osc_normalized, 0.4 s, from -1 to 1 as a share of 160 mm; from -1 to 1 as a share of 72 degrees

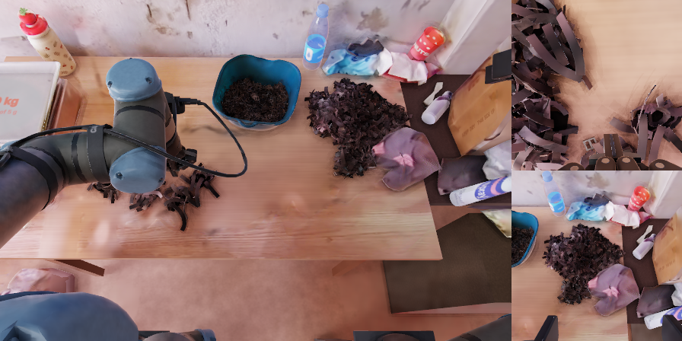R 373 -324 433, 51 1 -86, 1 -100 0, 88. L 417 201 61, 1 0 -100, 1 -100 0, 0. Camera 86 13 753, 43 0 -90, 0 -100 0

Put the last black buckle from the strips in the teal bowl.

[0.000, 0.000, 0.000, 0.000, 0.000, 0.000, -1.00, 0.135, 0.042, -0.206, -0.006, 0.007, 0.187, 0.44]
